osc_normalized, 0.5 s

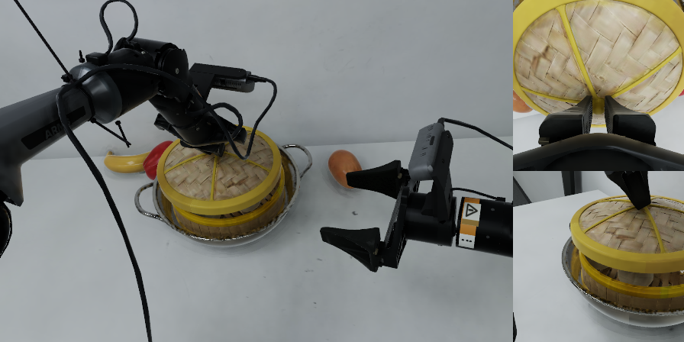R 315 -83 183, 43 87 -25, 89 -45 -1, 98. L 471 107 162, 42 -14 -90, 33 94 0, 13. Camera 9 7 551, 72 5 -70, 1 -100 -7

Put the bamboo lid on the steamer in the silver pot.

[0.000, 0.000, 0.000, 0.000, 0.000, 0.000, -0.97, -0.003, 0.003, -0.001, 0.000, 0.000, 0.000, 1.00]
